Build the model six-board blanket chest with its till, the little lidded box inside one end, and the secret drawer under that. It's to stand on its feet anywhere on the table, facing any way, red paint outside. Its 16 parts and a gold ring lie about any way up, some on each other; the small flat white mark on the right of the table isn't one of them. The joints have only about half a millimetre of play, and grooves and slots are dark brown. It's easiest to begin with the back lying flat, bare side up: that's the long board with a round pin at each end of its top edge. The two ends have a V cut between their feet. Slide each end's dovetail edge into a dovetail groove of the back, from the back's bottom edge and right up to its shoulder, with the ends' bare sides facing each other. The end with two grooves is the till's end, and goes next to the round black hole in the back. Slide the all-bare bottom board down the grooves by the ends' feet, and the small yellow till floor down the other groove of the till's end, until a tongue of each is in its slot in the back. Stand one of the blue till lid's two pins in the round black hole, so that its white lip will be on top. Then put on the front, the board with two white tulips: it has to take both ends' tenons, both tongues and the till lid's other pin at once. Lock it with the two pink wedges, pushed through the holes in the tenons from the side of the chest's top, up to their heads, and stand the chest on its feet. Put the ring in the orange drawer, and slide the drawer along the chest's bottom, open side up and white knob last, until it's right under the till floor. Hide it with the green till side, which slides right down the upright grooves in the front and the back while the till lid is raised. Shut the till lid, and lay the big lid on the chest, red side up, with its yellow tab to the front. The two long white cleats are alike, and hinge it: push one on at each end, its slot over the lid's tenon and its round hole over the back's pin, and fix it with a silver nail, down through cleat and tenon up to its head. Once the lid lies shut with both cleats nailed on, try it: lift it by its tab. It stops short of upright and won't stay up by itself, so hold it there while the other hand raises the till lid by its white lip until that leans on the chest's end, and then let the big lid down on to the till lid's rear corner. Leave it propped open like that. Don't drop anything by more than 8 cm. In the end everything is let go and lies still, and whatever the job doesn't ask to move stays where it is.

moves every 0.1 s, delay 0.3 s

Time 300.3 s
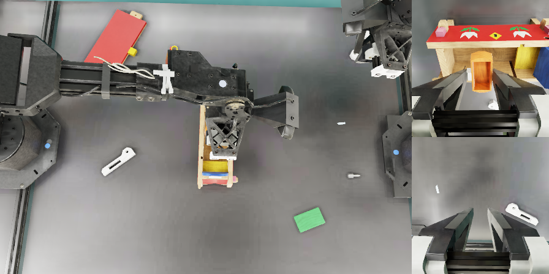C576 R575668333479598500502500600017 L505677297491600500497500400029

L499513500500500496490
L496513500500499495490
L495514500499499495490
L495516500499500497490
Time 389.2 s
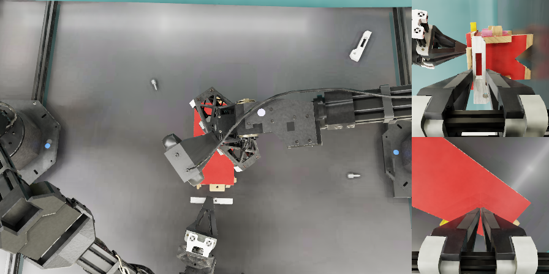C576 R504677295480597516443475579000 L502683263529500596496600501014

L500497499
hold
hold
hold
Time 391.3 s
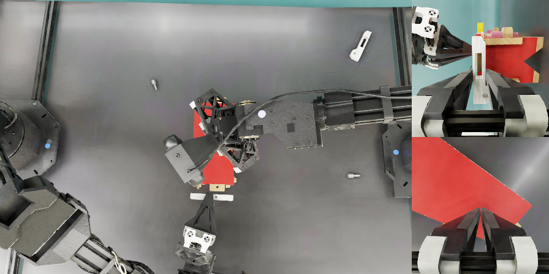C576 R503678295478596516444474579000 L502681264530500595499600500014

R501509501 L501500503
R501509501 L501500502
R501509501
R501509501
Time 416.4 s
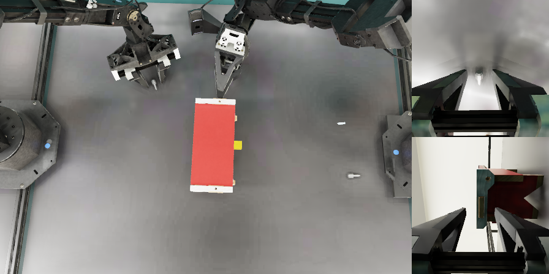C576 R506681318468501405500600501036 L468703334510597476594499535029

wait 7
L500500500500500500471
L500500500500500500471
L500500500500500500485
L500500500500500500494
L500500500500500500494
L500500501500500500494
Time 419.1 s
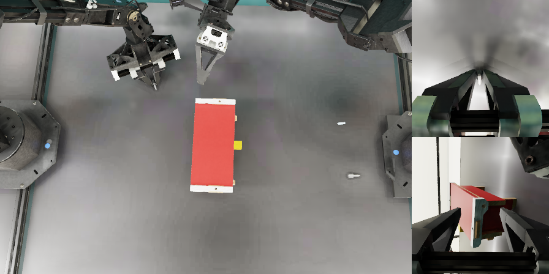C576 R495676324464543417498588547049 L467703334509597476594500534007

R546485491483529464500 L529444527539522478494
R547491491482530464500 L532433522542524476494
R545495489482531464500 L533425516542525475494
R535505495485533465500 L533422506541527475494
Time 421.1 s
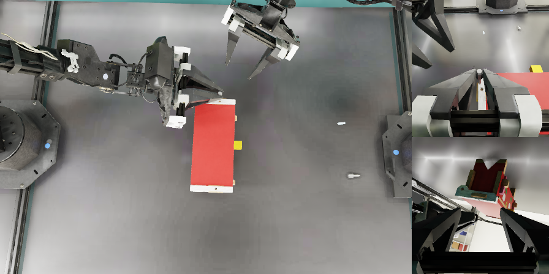C576 R516672327455570445588526460049 L507670314596527496495500400007

R500498501 L500498499
L500498499
hold
hold
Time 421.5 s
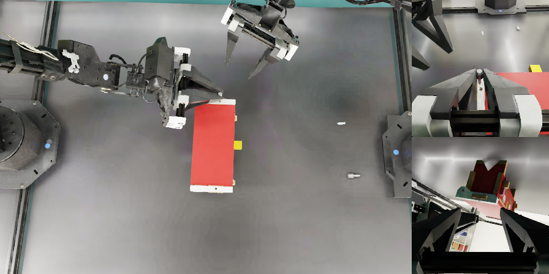C576 R516672328455570445588526460049 L507670313596526495495500400007

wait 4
L500502499
L501505499
L500506499
L500507499
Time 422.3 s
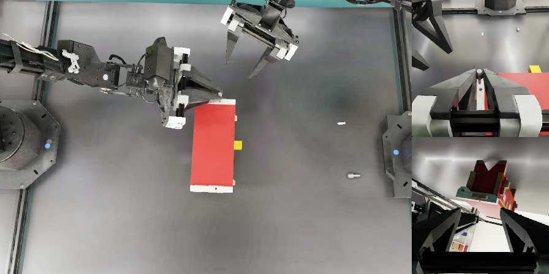C576 R516672328455570445588526460049 L507670313596526495495500400007

L500508499
L500507499
L500505500
L500503500
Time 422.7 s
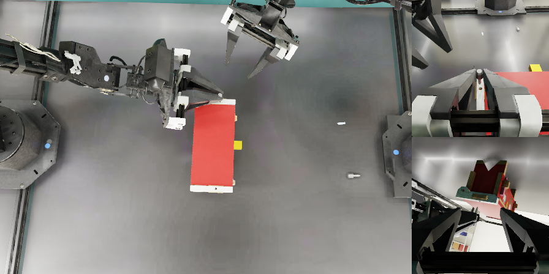C576 R516672328455571445588526460049 L507671313597525495495500400007

L500502500
L500502500
L500502499
hold
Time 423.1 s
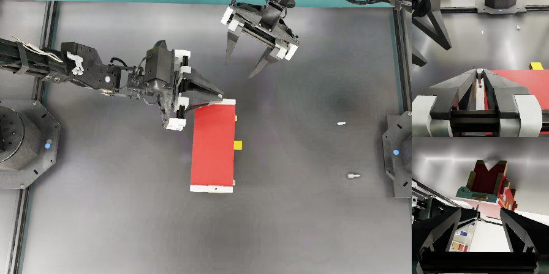C576 R516672328455571445588526460049 L507672313597525495495500400007

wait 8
L500502500
L500504500
L500505500
L500506500
L499504500
L500502499
hold
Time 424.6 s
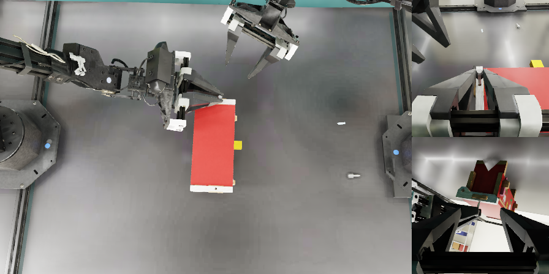C576 R516672328455571445588526460049 L507674313597526495495500400007

hold
hold
hold
hold
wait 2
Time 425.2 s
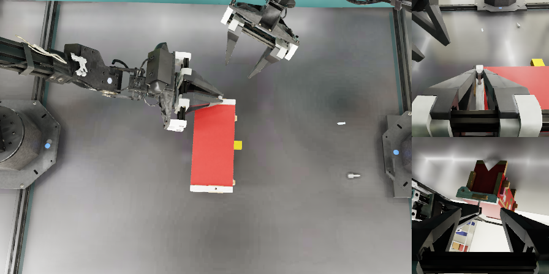C576 R516672328455571445588526460049 L507674313597526495495500400007

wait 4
L499503500500500499494
L499506500
L500506501
L500508501
L500508500
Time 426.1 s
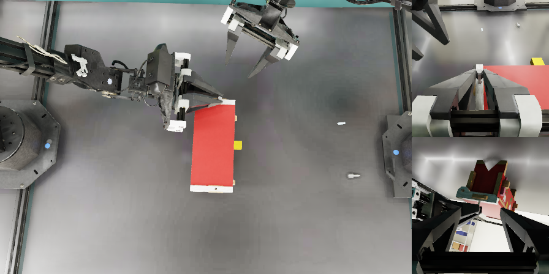C576 R516672328455571445588526460049 L507675313597525495495500400007

L499507501
L499505501
L499503501
L499503501
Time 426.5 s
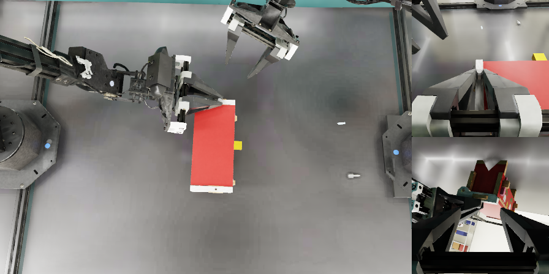C576 R516672328455571445588526460049 L507677313597525495495500400007

L499503501
L499503501
L499503500
L500503500
L499503501
L500500500
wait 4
L500499498
L500498495
L500498496
L500498495
L500498496
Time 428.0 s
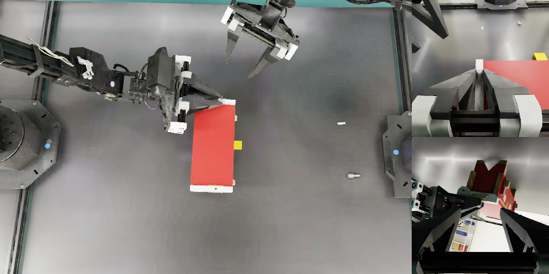C576 R516672328455571445588526460049 L507678313597524495495500400007

L500499495
L500498495
L500498496
L500498496
L500498496
L500497494
L500496493
L500496493
L500496493
L500496494
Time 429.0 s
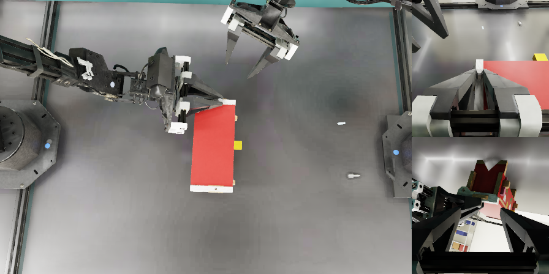C576 R516672328455571446588526460049 L507678313597524496496500400007

L500496495
L500496494
L500497494
L500497494
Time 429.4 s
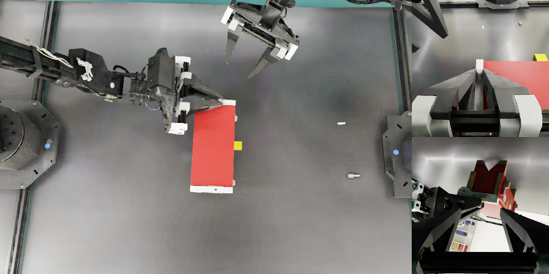C576 R516672328455571446588526460049 L507677313597525496496499400007

L501496496
L501497498
L501498499
L501498500
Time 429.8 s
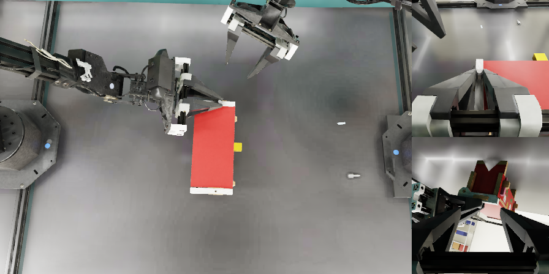C576 R516672328455571446588526460049 L507677312597525496495500400007

hold
L501498500
hold
hold
L500498501
hold
L500498501
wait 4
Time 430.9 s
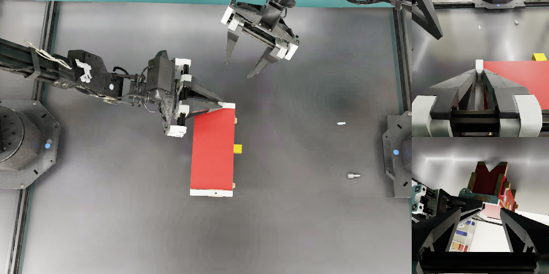C576 R516672328455570445588526460049 L507677311597525495495500400007

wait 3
L500501501500500499494
L500502501
L501504500500500499494
L500508501500500500494
L500509501
L499509501
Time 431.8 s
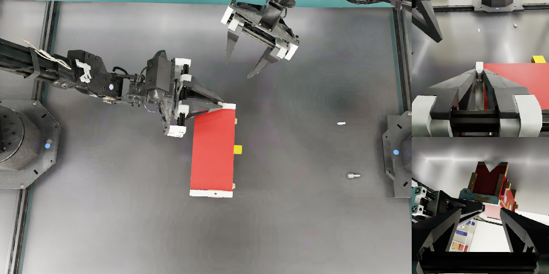C576 R516672328455570445588526460049 L507676311597523494494500400007

L499508502
L499508502
L499508501
L499507502
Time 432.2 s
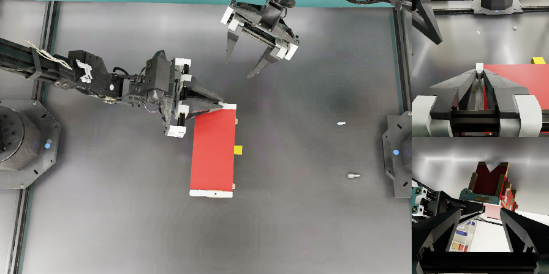C576 R516672328455570445588526460049 L507676311597522494494500400007

L499505502
L500503501
hold
hold
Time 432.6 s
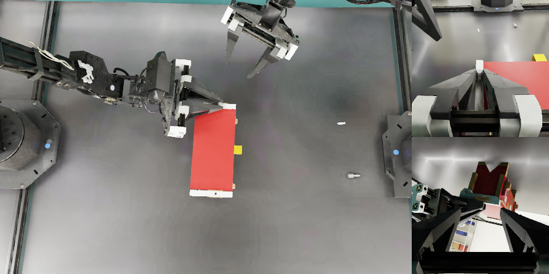C576 R516672328455570445588526460049 L507677311597523494494500400007

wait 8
R512502489505490500480 L500501500500500500514
R525505478510481499480 L500500500500500500506
R540508463514470497488 L500500499500500500515
R548511450516463496500 L500500500500500500511
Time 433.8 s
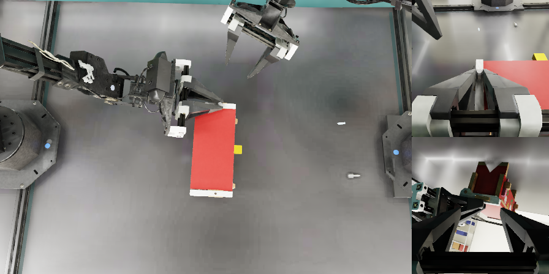C576 R516672328455571446588526461045 L507678311597523494494500400008

R550517440516458495500 L498498500500500500507
R548522434516456495500 L495498499
R550526432516453496500 L490497499
R553529433516451497500 L485495500
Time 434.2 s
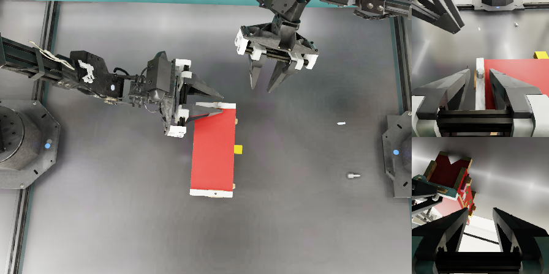C576 R529675316476581447596528499030 L507678311597523494494500400023

R559529442516448498500 L484494501
R563530449515446499500 L485492501
R565528462514446499500 L490492502
R564527472514445499500 L495492502
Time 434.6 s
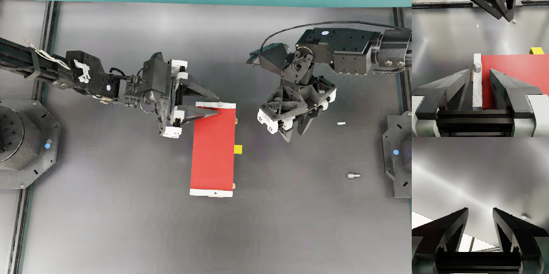C576 R546682292507591459580519557030 L504678311597524493493500400024

R557525484512451499500 L498491502500499497500
R549523491510457499500 L499492502
R534523498507473499500 L498492502
R522523501504486498500 L500491502
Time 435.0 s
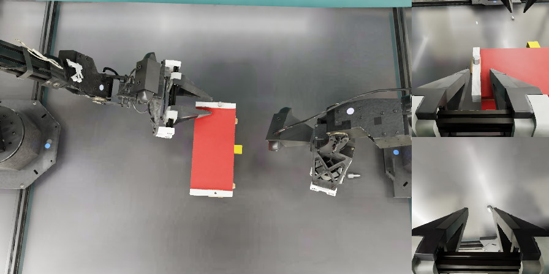C576 R567690278524596486527507596030 L502678310597525493493500400024

R513517503502494498500 L500494502
R509511503501497497500 L500497501
R508509502501498496500
R508507502502498496500
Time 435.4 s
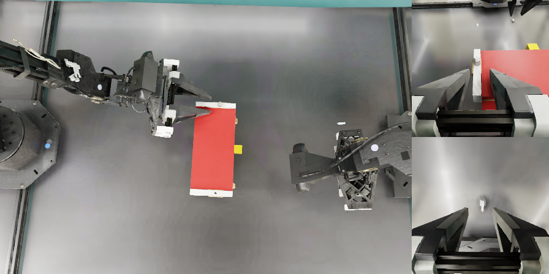C576 R576696276523597500497501600030 L501677311597524494493500400024

R508507502502498496500
R508507502502498496500
R506505501501499497500
R503503500
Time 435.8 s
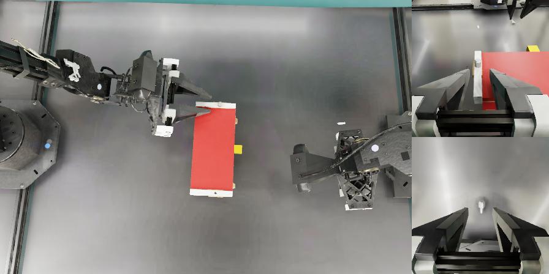C576 R577697277523597500496500600030 L501676311597523494494500400024

R501502501
hold
hold
hold
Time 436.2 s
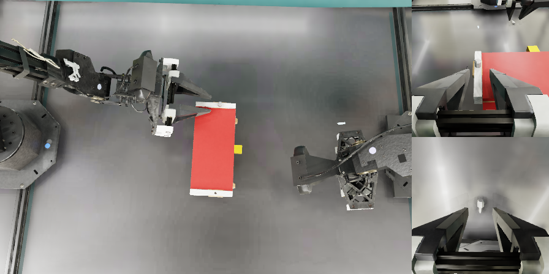C576 R578698277526597502495500600030 L501676311597523494494500400024

hold
R501504500500502500500
R501507500
R501506500500502500500
R501506501
R502507500
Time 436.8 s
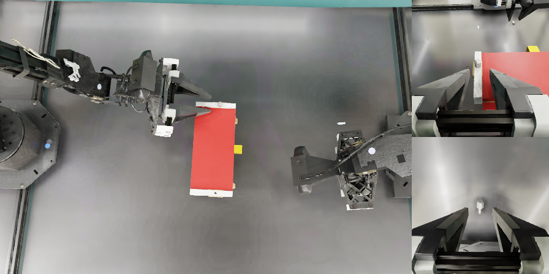C576 R579699277526596502495499600030 L501676311597523494494500400024

R501505500
R502506500
R502506500
R502505500
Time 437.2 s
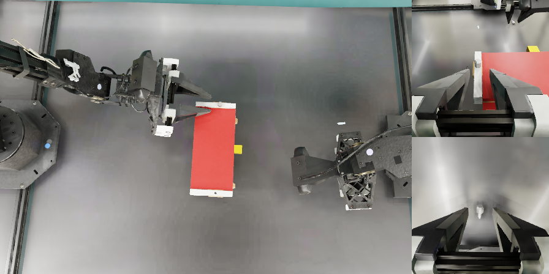C576 R579702277526596502496499600030 L501676311597523494494500400024

R501502500
hold
hold
R500500500500502500470
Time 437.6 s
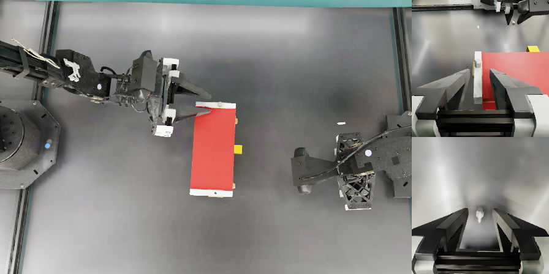C576 R580703277526596502496499600030 L501676311597523494494500400024

R500500500500502500470
R500500500500501500484
R500500500500501500493
R500500500500501500493
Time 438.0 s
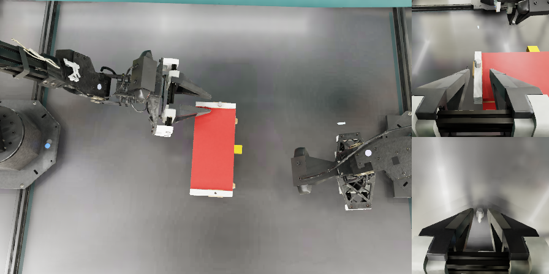C576 R580703277526597502496499600012 L501676311597523494494500400024

R500500500500501500493
hold
hold
hold
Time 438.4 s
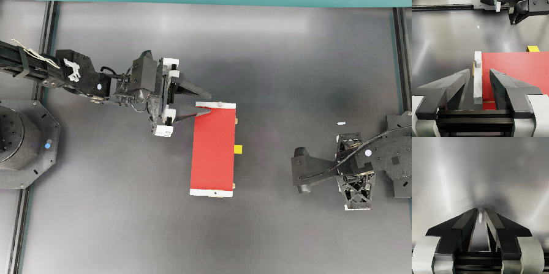C576 R580703277526597501497499600007 L501676311597523494494500400024

hold
R495493499499499503493 L501491493501500499526
R490484497498498505493 L502482487502499499526
R474481491496496513493 L502471476503500497514
R460481485495494520493 L501467468504500497500
R443475478493492529493 L502460457504501495500
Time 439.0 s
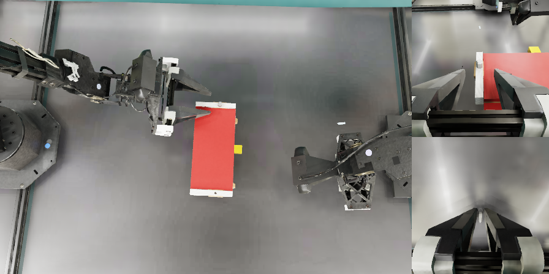C576 R579703277525597501497500600007 L501675311597523495495501400042

R433468472491490535493 L504454450503501493500
R429456467490489538493 L516455441506499488500
R429447465490489540493 L528458437509497483500
R433438464490490540493 L533471437514490483500
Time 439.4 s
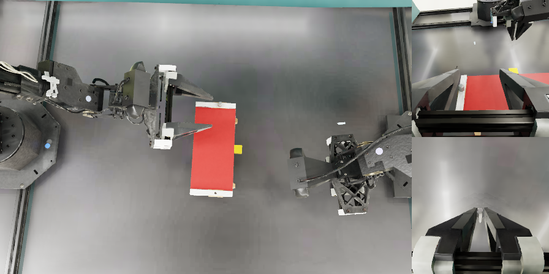C576 R567697273502600496492504600007 L502663301598518497496507400049

R437431464490490540493 L530489441517483486500
R440427463489492541493 L513512442522476495500
R441425462488494542493 L498525441525471501500
R438443470488501540493 L478537444526472509500
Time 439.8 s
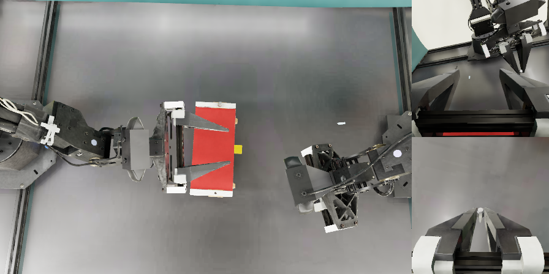C576 R544682262461590483478508597007 L510651280600500506506525403049

R433461480487507538493 L465541449526473514500
R436485502493515533493 L461538460522478516500
R442498521497523530493 L461533467518482515500
R457507536501527524493 L470523477512488511500
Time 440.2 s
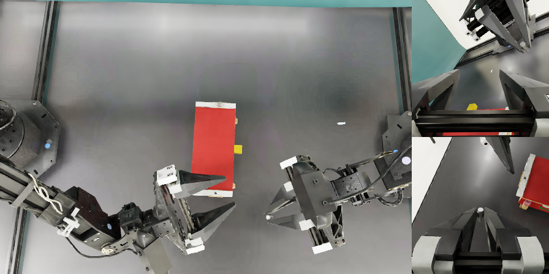C576 R524664252426561472472509595007 L508660262593495537532558425049

R470511541505526520493 L478515483508493507500
R484512527505517512493 L490507489504497503500
R493513512504508507493 L496502492
R498506501502502503493 L500500493
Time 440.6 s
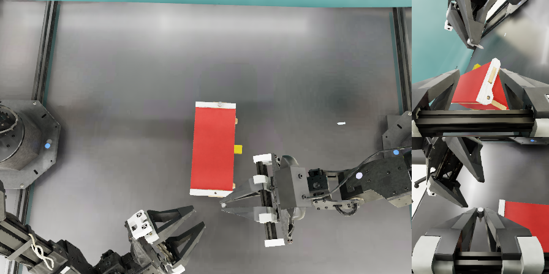C576 R507665258407536489491505599007 L496670253584500554534578448049

R499499496 L501499493
R499495496 L501499492
R499494496 L501499493
R499494495 L500499493
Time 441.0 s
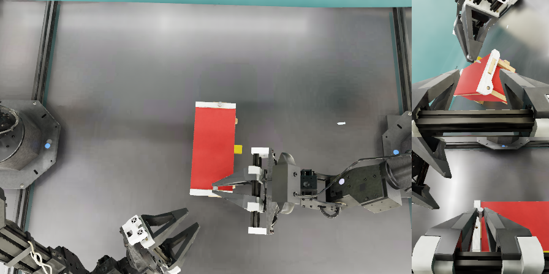C576 R503671266404528506507500600007 L493672253582501558533582453049

R499495496 L500499495
R499496497 L500499498
R499496499
R500497500
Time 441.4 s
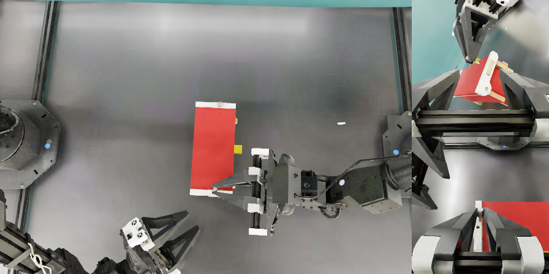C576 R503671266404527506506500600007 L493672251582500557533581452049

R499497500
R499497500
R499497500
R499497500
R499497500
R499498500
R500498500
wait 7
R500502500
R500506500501500501493
R500506499
R501511499
R502514499
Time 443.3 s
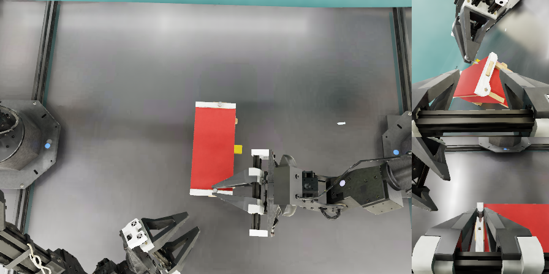C576 R503670265404526505506500600007 L493672251582500557533581452049

R502514500
R502512500
R503511500
R502510500
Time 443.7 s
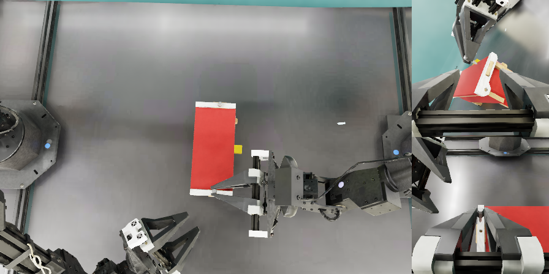C576 R503670265403523506506500600007 L493672251582500557533581452049

R503511501
R503511501
R502508501
R502506501
R502504501
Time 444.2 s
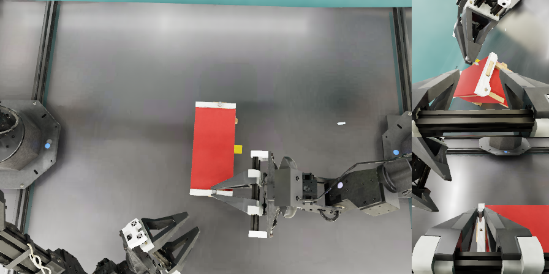C576 R503671265403523505506500600007 L493672251582500557533581452049

R501503501
hold
hold
hold
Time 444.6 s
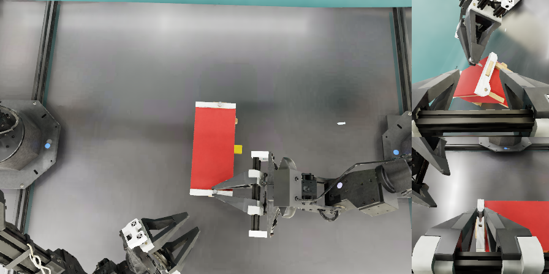C576 R503673265403525506506499600007 L493672251582500557533581452049

hold
R500502500
R500505500
R500505501
R501505501
R500502500
hold
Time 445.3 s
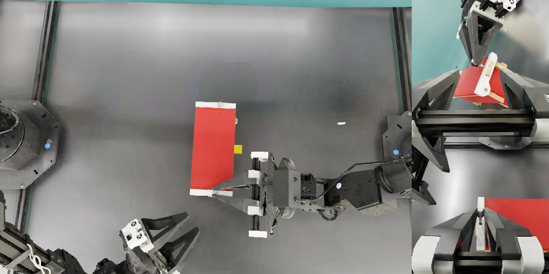C576 R503674265403525505505499600007 L493672251582500557533581452049

hold
hold
hold
R500503501
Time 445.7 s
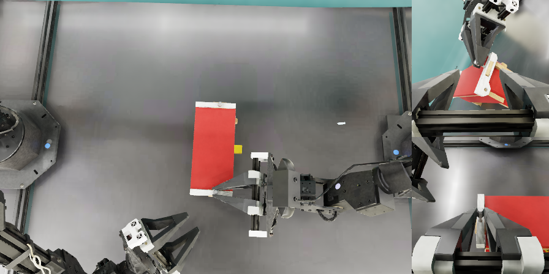C576 R503675265403525506506499600007 L493672251582500557533581452049

R500506500
R500507501
R500507501
R500508502
R500507501
R500503501
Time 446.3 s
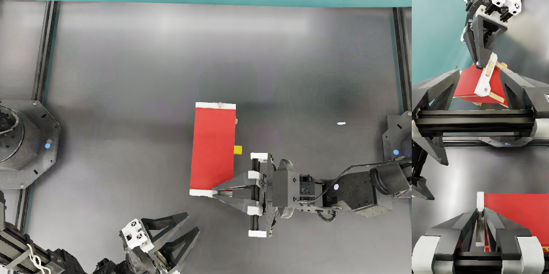C576 R503677265403525505506499600007 L493672251582500557533581452049

R501503502
R501502501
R500502502
R500502501
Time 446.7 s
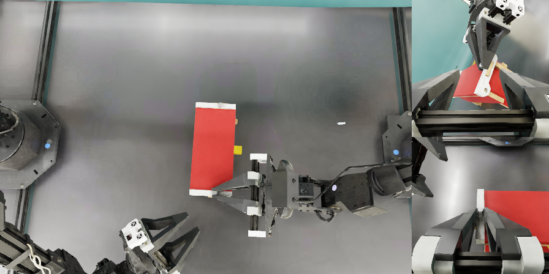C576 R503678265403524505505499600007 L493672251582500557533581452049

R500502501
hold
hold
R500502501
hold
R501502500
hold
R500500500
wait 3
R500500500500500500518
R500500500500500500518
R500501500500500500514
R500498499
R500498498
R500498499
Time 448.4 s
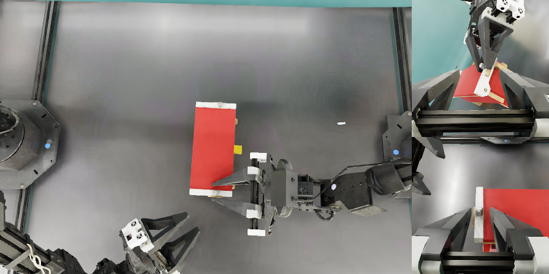C576 R503679266403525506506499600023 L493672251582500557533581452049

R500498498
R503498499
R506497499
R514495499
R520492498
R523490498
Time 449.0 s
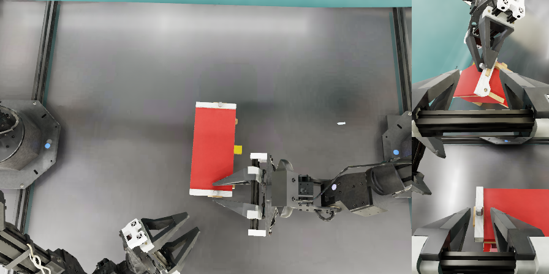C576 R504679265403525506506499600024 L493672251582500557533581452049

R523487499
R511479510497497498500 L516497499492505500484
R499472520495494495500 L531494497485510501484
R497468544497495491500 L551479498475518501491
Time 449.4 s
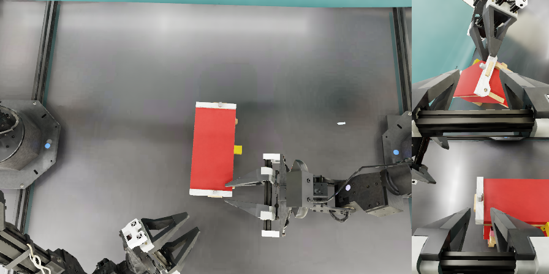C576 R511678265404526506506500600024 L493672251582500557533581452049

R500468561501498488500 L565466498468523500500
R510472573507503486500 L566457492466527501500
R517476579511506485500 L562455487467529502500
R525485580513510482500 L555459474469531504500
